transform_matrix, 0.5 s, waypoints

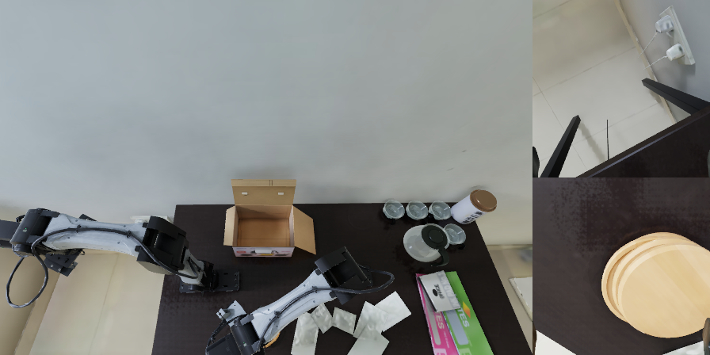R -167 84 90, -1 1 -100, 70 -71 -2, 97. L 65 543 254, 21 20 -96, 89 -45 10, 98. Camera -162 47 1001, 50 -2 -86, -3 -100 1
right matrix: 0.714 0.700 -0.008 -0.167 0.700 -0.714 0.014 0.084 0.004 -0.016 -1.000 0.090; gripper: 0.097
left matrix: 0.415 0.886 0.208 0.065 0.868 -0.454 0.200 0.543 0.271 0.097 -0.958 0.254; gripper: 0.098

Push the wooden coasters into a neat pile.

right matrix: 0.806 0.592 0.008 -0.178 0.592 -0.806 -0.009 0.088 0.001 0.012 -1.000 0.092; gripper: 0.098
left matrix: 0.416 0.886 0.208 0.065 0.868 -0.454 0.201 0.543 0.272 0.097 -0.957 0.254
